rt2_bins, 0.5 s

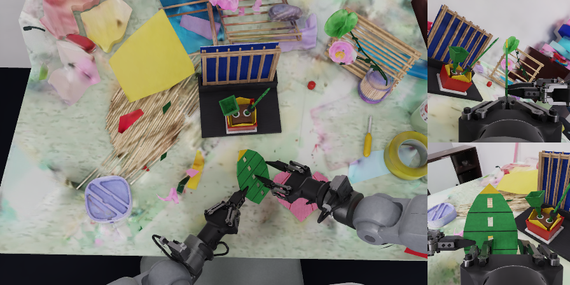R 388 -114 145, 53 66 -54, 72 -68 -13, 45. L 349 -66 145, 73 -67 -14, -52 -67 54, 2. Camera 124 37 1326, 28 -3 -96, -11 -99 0

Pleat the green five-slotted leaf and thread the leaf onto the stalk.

0 116 118 143 144 136 142 118 128 136 140 116 124 110 255
